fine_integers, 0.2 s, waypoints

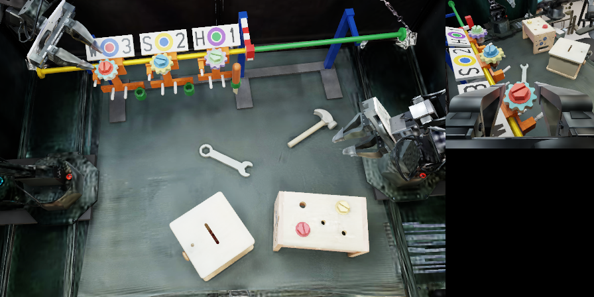R -20 -241 260, -8 78 -63, -43 -59 -68, 37. L 199 287 325, -39 -83 -39, -89 45 -6, 36. Camera -309 23 1003, 37 -1 -93, -6 -100 -2
-2024,-24116,25988,-22218,4620,3354,3711,19925,28708,32467,10446,-17703,7678,3648

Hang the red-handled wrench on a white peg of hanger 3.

-2026,-24126,25960,-22232,4617,3356,3736,20222,29208,33477,10539,-17805,7534,3757
